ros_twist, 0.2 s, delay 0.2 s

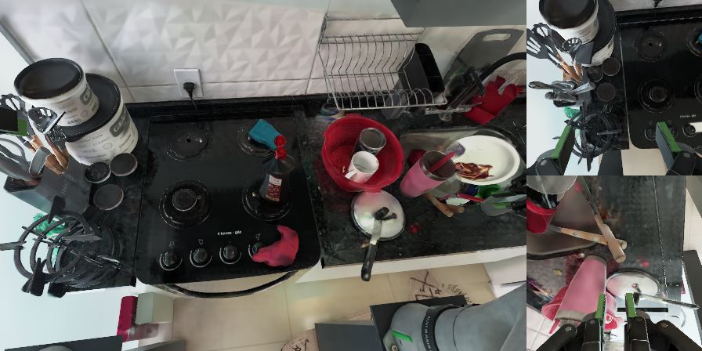R 282 -681 178, 27 41 -87, -95 28 -16, 25. L 352 333 469, 49 0 -87, -3 -100 -1, 91. Camera 75 -15 790, 47 -9 -88, -10 -99 5

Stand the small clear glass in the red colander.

right_twist: {linear: {x: -0.013, y: -0.160, z: -0.048}, angular: {x: 0.12, y: 0.02, z: -0.53}}
right_gripper: {position: 0.026}
left_twist: {linear: {x: 0.000, y: 0.000, z: 0.000}, angular: {x: 0.00, y: 0.00, z: 0.00}}
left_gripper: {position: 0.091}
